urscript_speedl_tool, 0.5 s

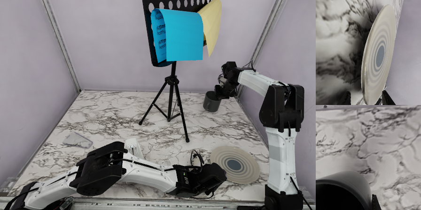R 369 518 705, 4 88 48, 100 -1 -8, 10. L 265 606 292, 75 49 44, 44 -87 23, 41. Camera 633, 1 64 77, 100 -2 0

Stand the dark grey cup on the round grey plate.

speedl(in_tool([-0.091, -0.020, -0.071, 0.27, -0.02, -0.47]), a=5) # right
rq_move(255) # right
speedl(in_tool([0.004, -0.024, -0.060, 0.02, 0.01, 0.01]), a=5) # left
rq_move(141) # left
